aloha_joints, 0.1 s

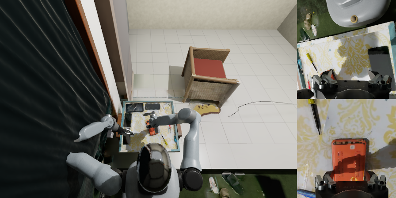R joints -141 -80 69 85 -26 14 -31, 517 -33 19, 25 7 -97, -28 96 0, 76. L joints -59 -31 116 -106 42 -41 3, 389 172 150, 0 -50 -87, 18 85 -49, 89. Camera -81 30 1390, 57 -2 -82, -2 -100 1
[-1.037, -0.548, 2.026, -1.858, 0.732, -0.720, 0.060, 0.88, -2.456, -1.405, 1.198, 1.481, -0.451, 0.246, -0.545, 0.75]

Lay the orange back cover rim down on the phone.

[-1.037, -0.548, 2.027, -1.858, 0.732, -0.720, 0.060, 0.89, -2.494, -1.367, 1.257, 1.479, -0.499, 0.265, -0.588, 0.34]
